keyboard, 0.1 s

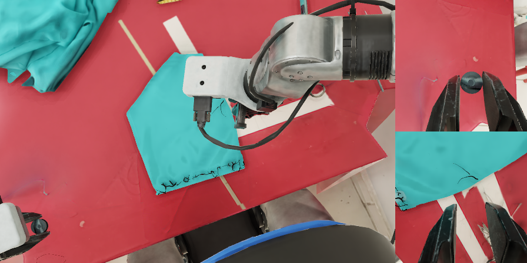R 57 704 163, -19 98 2, 12 1 99, 24. L -202 681 -4, 62 75 25, 39 -1 -92, 17. Camera 749, 0 99 17, 100 0 0

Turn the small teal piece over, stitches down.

R> a13 s5 e6 j1 L> x14
